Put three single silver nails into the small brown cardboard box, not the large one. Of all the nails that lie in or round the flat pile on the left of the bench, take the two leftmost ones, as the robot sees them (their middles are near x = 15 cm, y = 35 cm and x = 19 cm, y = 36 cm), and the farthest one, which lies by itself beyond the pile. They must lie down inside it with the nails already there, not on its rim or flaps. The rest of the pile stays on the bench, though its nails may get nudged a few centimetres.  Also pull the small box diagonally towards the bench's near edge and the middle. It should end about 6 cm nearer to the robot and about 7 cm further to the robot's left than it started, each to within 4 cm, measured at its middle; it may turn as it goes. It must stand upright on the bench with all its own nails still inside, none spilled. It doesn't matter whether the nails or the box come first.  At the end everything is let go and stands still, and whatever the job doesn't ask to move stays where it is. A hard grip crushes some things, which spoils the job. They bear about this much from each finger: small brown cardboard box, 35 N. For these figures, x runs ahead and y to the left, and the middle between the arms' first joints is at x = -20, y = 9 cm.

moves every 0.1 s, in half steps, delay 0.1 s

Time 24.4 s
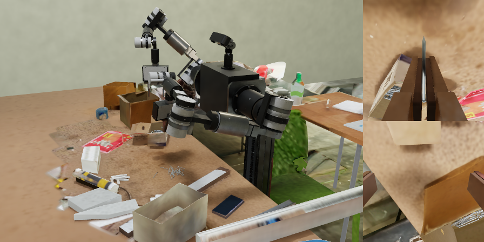C520 R466651765500600500400500506073e452562846 L481674689486595527415502448003e504608586

L464498623512518509500
L464500623512520509500
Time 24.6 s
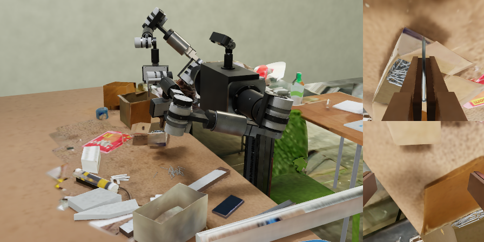C520 R466651765500600500400500506073e452562846 L475673706485593534410501455003e501611598

L467514607510518508500
L472526594510516508500
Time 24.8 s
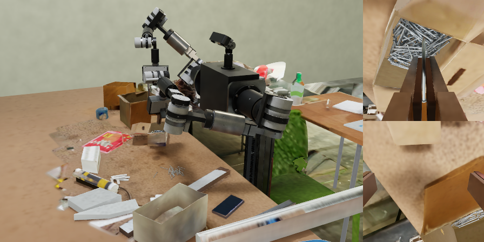C520 R466651765500600500400500506073e452562846 L471674719484591539407500462003e500613607

L484548560505510504500
L493566530e497524526
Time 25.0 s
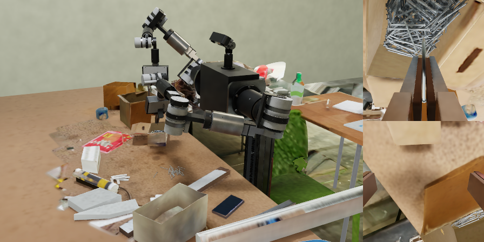C520 R466651765500600500400500506073e452562846 L468677727484589543406499467003e499617613

L497564514e498518512
L498556506
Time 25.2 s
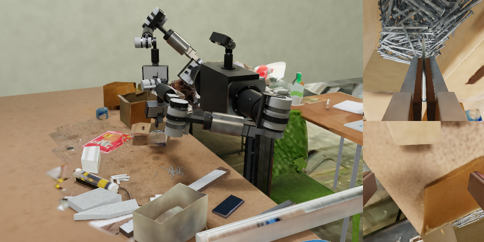C520 R466651765500600500400500506073e452562846 L468684730484589543405499467003e498620616

L501530503
L502508501
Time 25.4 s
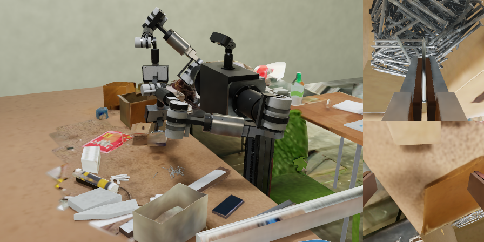C520 R466651765500600500400500506073e452562846 L467689730484589543405499467003e498622616

hold
hold
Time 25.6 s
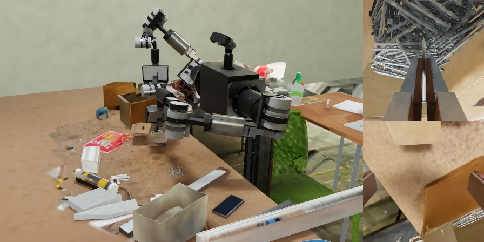C520 R466651765500600500400500506073e452562846 L467690730484589543405499468003e498622616

L500500500500500500516
L500500500500500500516
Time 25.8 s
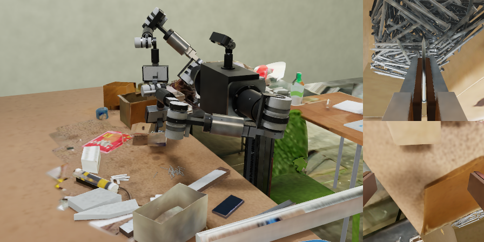C520 R466651765500600500400500506073e452562846 L468690730484589543405499468007e498622616

L500500500500500500507
hold
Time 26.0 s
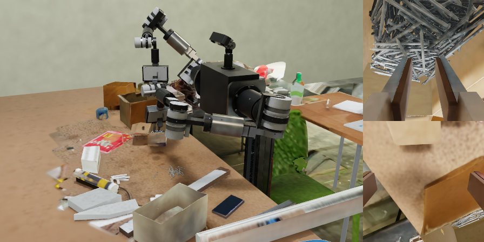C520 R466651765500600500400500506073e452562846 L467690730484589543405499468018e498622616

hold
hold
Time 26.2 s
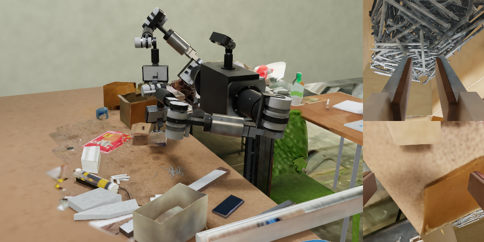C520 R466651765500600500400500506073e452562846 L467690730484589543405499468018e498622616

L500474500
L500450500
L501430473497504501500
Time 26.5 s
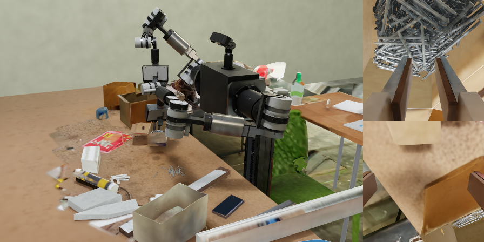C520 R466651765500600500400500506073e452562846 L468686730484589543405499467018e498620616

L503418446494508500500
L501450409489514500500
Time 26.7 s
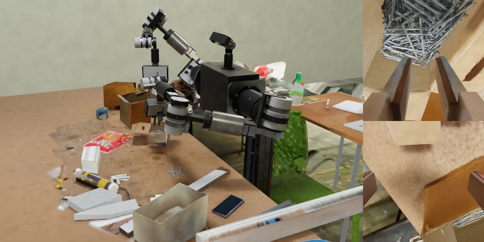C520 R466651765500600500400500506073e452562846 L468681728485590542405499469018e499617615

L503484382485520501500
L504500374483522500500e513482417
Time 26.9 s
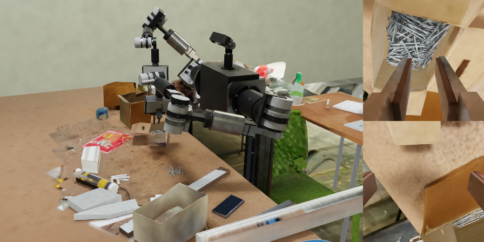C520 R466651765500600500400500506073e452562846 L469674715488592538403497476018e500613606

L504506374484520498500e516484421
L504512372484520498500
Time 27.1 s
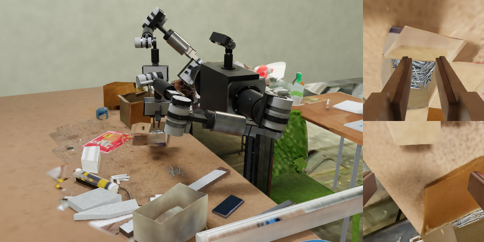C520 R466651765500600500400500506073e452562846 L469675702491594532401496485018e501612598

L504518374483522500500
L503526375483520500500
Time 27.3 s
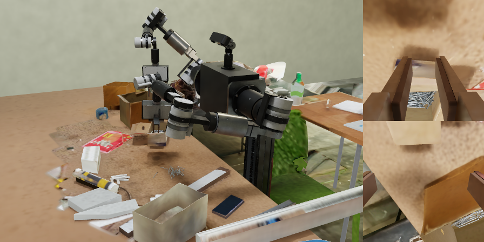C520 R466651765500600500400500506073e452562846 L470676688494596527400496493018e503611589

L505532376484520498500
L507538377484520498500
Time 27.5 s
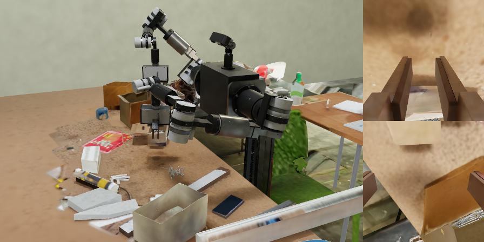C520 R466651765500600500400500506073e452562846 L470679674496598521400496502018e505612582

L504540378483520500500
L504540378483520500500
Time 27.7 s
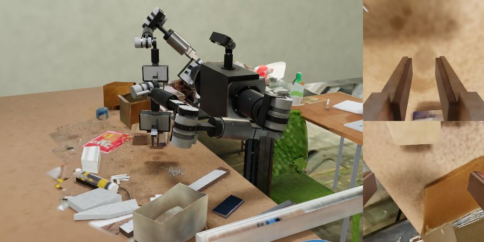C520 R466651765500600500400500506073e452562846 L471684661498599515401496510018e508614574

L506538379484520498500
L505540400484518498500
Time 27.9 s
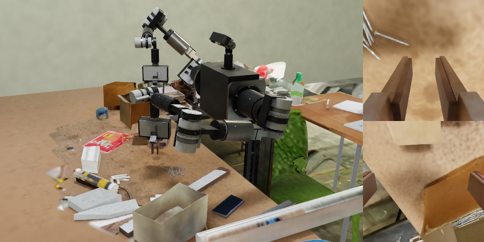C520 R466651765500600500400500506073e452562846 L471688648499600508402497518018e511616568

L503542420485516499500
L503546450494510500500
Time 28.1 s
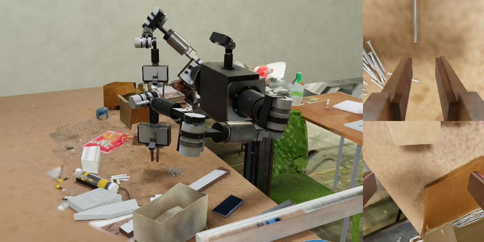C520 R466651765500600500400500506073e452562846 L472692638500600502403499525018e513617563

L501548473
L503546486
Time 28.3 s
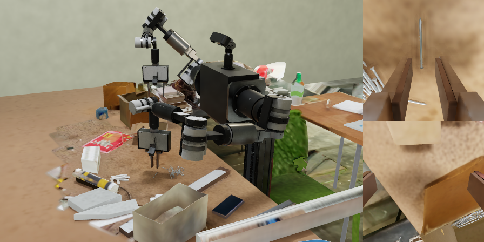C520 R466651765500600500400500506073e452562846 L472697634500600501404499527018e514620561

L502542494
L501524498
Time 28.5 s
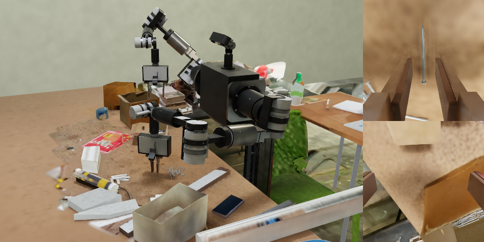C520 R466651765500600500400500506073e452562846 L472702633500600501404499527018e515622560

L500506500
hold
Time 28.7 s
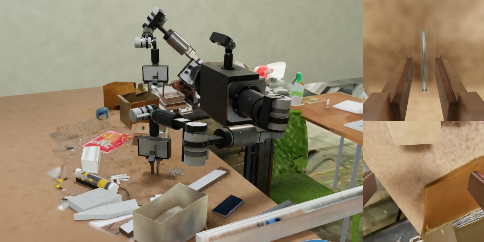C520 R466651765500600500400500506073e452562846 L472704632500600501404500527018e515623560

hold
L500502500
L500504500
L500506500
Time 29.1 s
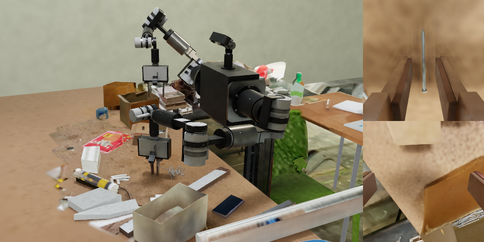C520 R466651765500600500400500506073e452562846 L472704632500600501404500527018e515624560

L500506500
L500504500
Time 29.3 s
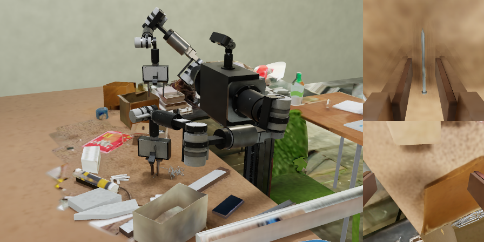C520 R466651765500600500400500506073e452562846 L472705632500600501404500527018e515624560

L500504500
L500506500
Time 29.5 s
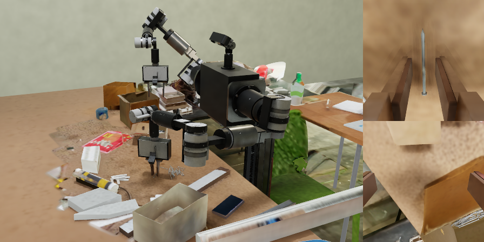C520 R466651765500600500400500506073e452562846 L472705632500600501404500527018e515624560

L500506500
L502506501
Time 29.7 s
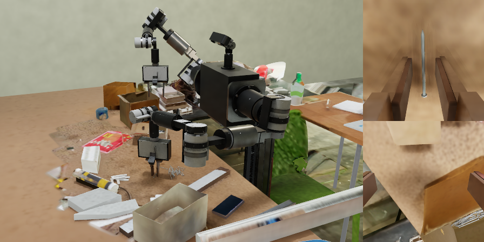C520 R466651765500600500400500506073e452562846 L472706632500600501404500527018e515624560

L500500500
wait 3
L500500500500500500495
L500502500500500500495
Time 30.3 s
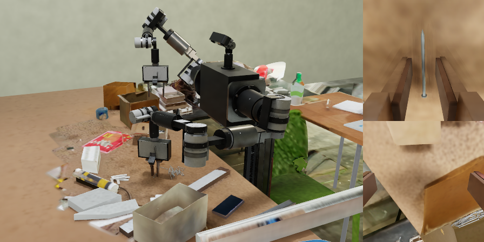C520 R466651765500600500400500506073e452562846 L472706632500600501404500527017e515624560

L500502500500500500493
L500502500500500500494
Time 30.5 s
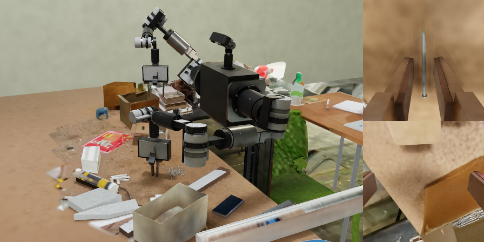C520 R466651765500600500400500506073e452562846 L472706632500600501404500527014e515624560

L501500498500500500495
L500500500500500500495
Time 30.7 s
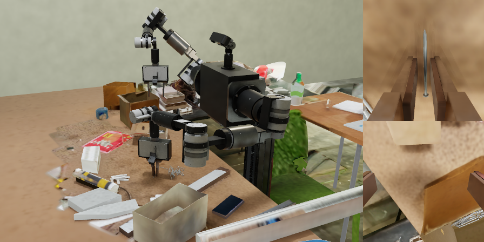C520 R466651765500600500400500506073e452562846 L472705632500600501404500528009e515624560

L502498501500500500495
hold
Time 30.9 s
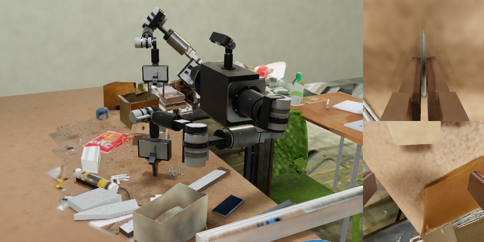C520 R466651765500600500400500506073e452562846 L472706632500600501404500528003e515624560

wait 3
L500470500500500500506
L500440500
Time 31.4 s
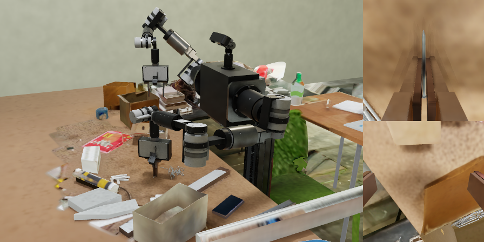C520 R466651765500600500400500506073e452562846 L473704632500600501404500527003e515623560

L498460499
L498490499
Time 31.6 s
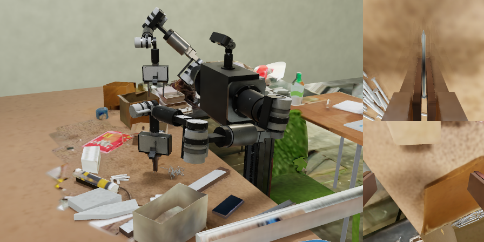C520 R466651765500600500400500506073e452562846 L473699632500600501404500527003e515621559

hold
hold
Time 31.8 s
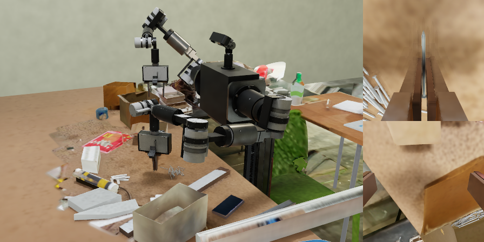C520 R466651765500600500400500506073e452562846 L472698632500600501404500527003e515620560

L498482523504500501500
L498466546508500503500
L498446576511500504500
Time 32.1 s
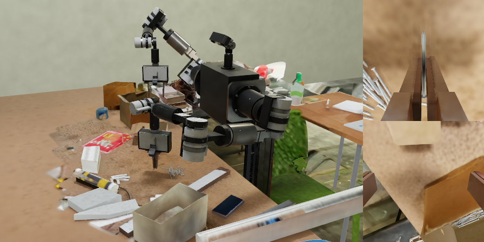C520 R466651765500600500400500506073e452562846 L472695636499600503404499528003e514619561

L497432597513500505500
L494434609515498505500
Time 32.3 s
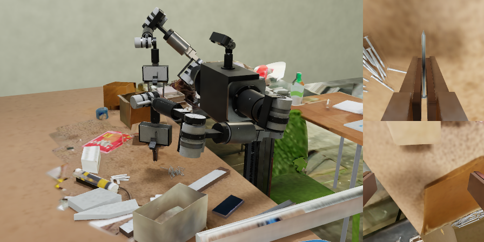C520 R466651765500600500400500506073e452562846 L472689645498600507404496527003e512616565

L496438616515498505500
L497450620515500505500
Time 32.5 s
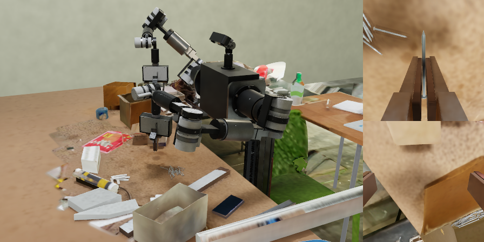C520 R466651765500600500400500506073e452562846 L471682657496599513404492526003e510613571

L496460626516500508500
L498474629517500506500
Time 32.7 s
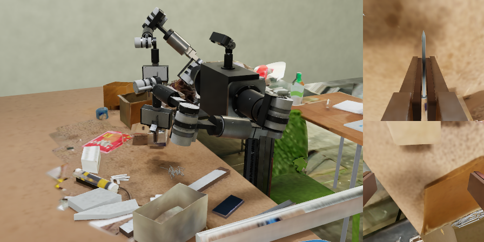C520 R466651765500600500400500506074e452562846 L471677670493598519404488525003e507611578

L498484629515500505500
L497494631515500505500
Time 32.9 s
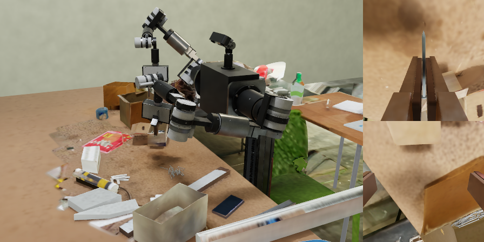C520 R466651765500600500400500506074e452562846 L470674684491596525404484524003e504611586

L497498631515500505500
L499500632515500505500
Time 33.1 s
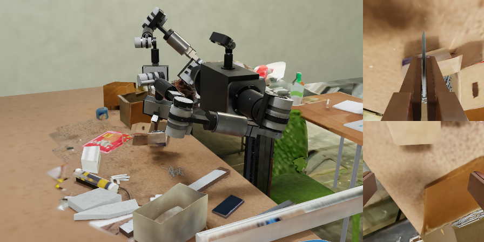C520 R466651765500600500400500506074e452562846 L470674698488594531405481523003e502611595

L499500632515500505500
L499512619513500505500
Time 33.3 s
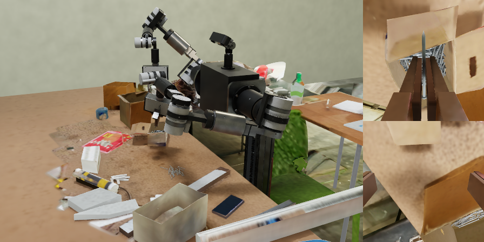C520 R466651765500600500400500506074e452562846 L469674712486592536405477522003e500612604

L500524604513500505500
L501548566508500501500
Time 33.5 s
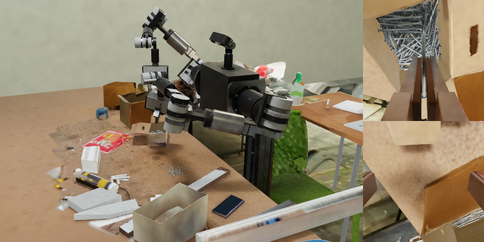C520 R466651765500600500400500506074e452562846 L469674722485590540406475521003e499613610

L501568532
L501566515e498518516
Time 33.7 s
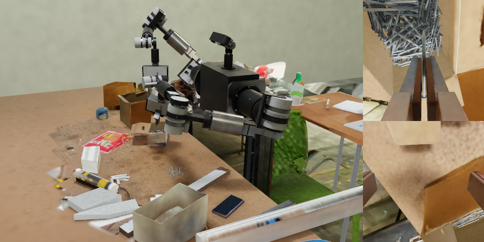C520 R466651765500600500400500506074e452562846 L469681730484589543406473520003e499617616

L502558507e498512510
L500530500
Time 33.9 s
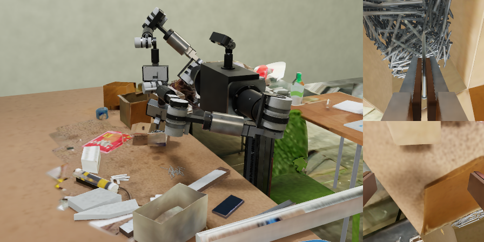C520 R466651765500600500400500506074e452562846 L469688732484589543406473520003e498619617

L502508501
hold
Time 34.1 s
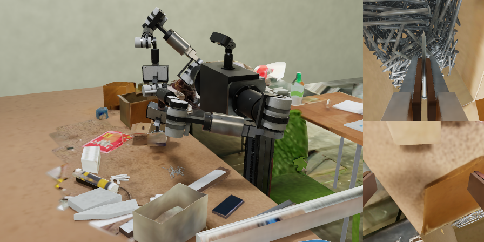C520 R466651765500600500400500506074e452562846 L469690732484589543406474520003e498620617

hold
L500500500500498500516
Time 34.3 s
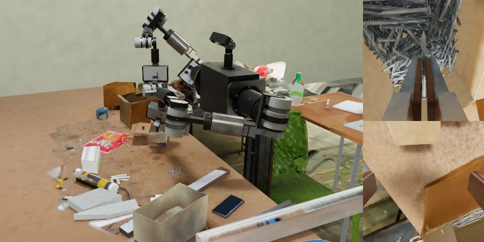C520 R466651765500600500400500506074e452562846 L469690732484589543406474520003e498620617

L500500500500498500516
L500500500500500500507
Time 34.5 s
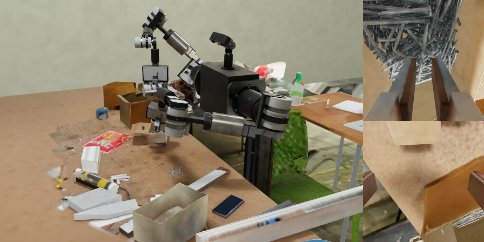C520 R466651765500600500400500506074e452562846 L469690732484589543406474520015e498620617

hold
hold
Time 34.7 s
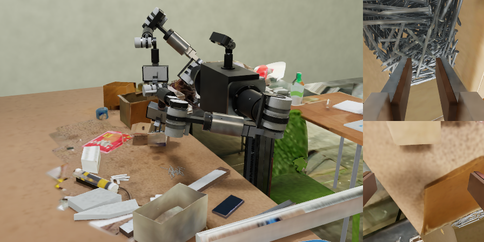C520 R466651765500600500400500506074e452562846 L469690732484589543406474520019e498620617

hold
L500478500
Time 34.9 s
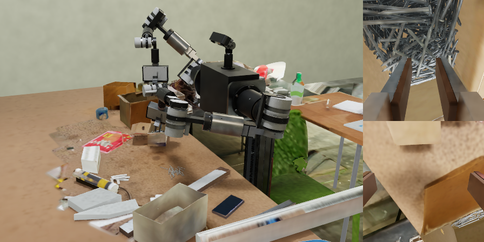C520 R466651765500600500400500506074e452562846 L469690732484589543406474520019e498620617

L500454500
L501426492
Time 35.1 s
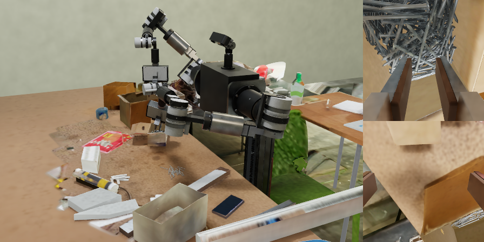C520 R466651765500600500400500506074e452562846 L469687732484589543405474520019e499618617

L504406484
L515412454499500502524
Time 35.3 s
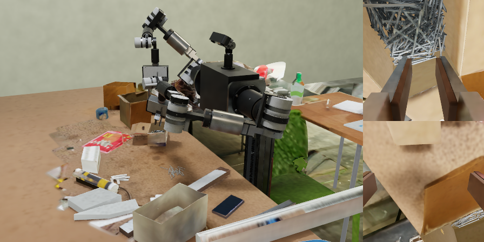C520 R466651765500600500400500506074e452562846 L470678731484589543405474520019e499614616

L525424426499500502524
L530442413500500500529
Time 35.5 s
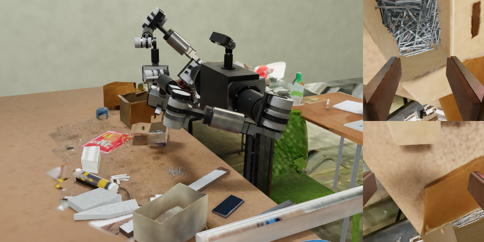C520 R466651765500600500400500506074e452562846 L472669725484589543406474520039e500608610

L531458409500500500521e521464408
L524472428500498500517e520472427
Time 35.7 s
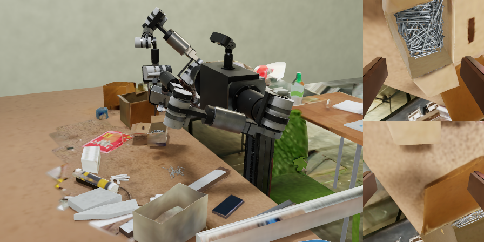C520 R466651765500600500400500506074e452562846 L476664715484589543406474520061e502605601

L515478446500498500511
L508488473
